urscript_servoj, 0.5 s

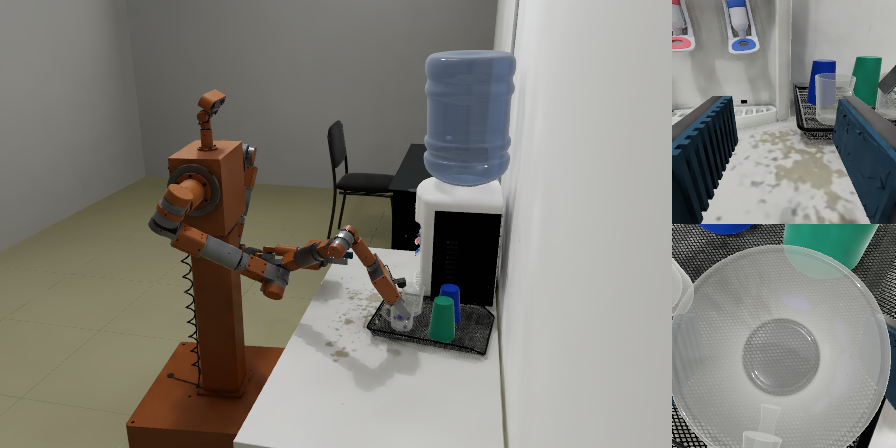R joints 147 -105 -53 -82 -20 97 -42, 665 -324 85, 54 12 -83, 21 -98 0, 73. L joints -79 -111 151 -92 97 44 -70, 475 -57 118, 97 -23 2, -23 -97 0, 46. Torso joints 0. Base. Camera 641 -1914 922, -10 93 -34, 99 11 0
servoj([2.5718, -1.8396, -0.9277, -1.4273, -0.3560, 1.6912, -0.7320]) # right
rq_move(42) # right
servoj([-1.3777, -1.9414, 2.6332, -1.6127, 1.6891, 0.7688, -1.2214]) # left
rq_move(123) # left
set_torso([0.000])
set_base([0.000, 0.000, 0.0000])

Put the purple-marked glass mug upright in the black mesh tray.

servoj([2.5584, -1.8396, -0.9274, -1.4203, -0.3502, 1.6730, -0.7320]) # right
rq_move(75) # right
rq_move(122) # left
set_base([0.000, 0.000, 0.0004])
